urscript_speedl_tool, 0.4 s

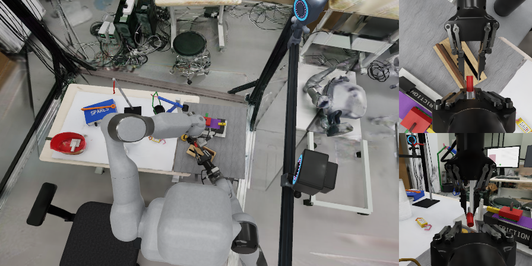R -5 1141 351, -49 24 84, 86 -1 51, 27. L -14 1133 373, -2 100 4, -86 0 -51, 14. Camera 1294, 1 93 36, 100 -1 0

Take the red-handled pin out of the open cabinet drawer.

speedl(in_tool([-0.004, 0.002, 0.001, 0.00, -0.01, 0.00]), a=5) # right
rq_move(255) # right
speedl(in_tool([0.000, 0.001, 0.000, 0.00, 0.00, 0.00]), a=5) # left
rq_move(255) # left
